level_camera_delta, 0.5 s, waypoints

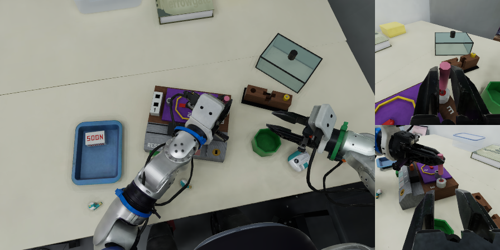R 185 561 218, -86 26 45, 46 0 89, 23. L 85 566 268, 60 22 77, 79 0 -62, 12. Camera 686, 0 94 35, 100 0 0

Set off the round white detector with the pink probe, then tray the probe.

R500500500500500500501 L384456480482491498488
